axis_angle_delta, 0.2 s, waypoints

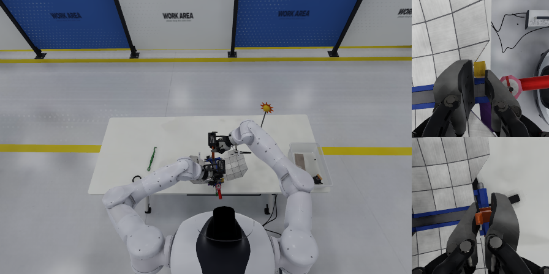R 519 28 278, -2 70 -71, 100 4 2, 13. L 382 -14 205, 9 -72 -69, -100 -5 -7, 10. Camera -94 26 1335, 55 3 -84, 2 -100 -3

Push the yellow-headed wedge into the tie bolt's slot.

right gripper: 0.0
left position: -0.3 0.6 -0.8; rotation: 0.89 0.46 -0.04 0.7; gripper: 0.0
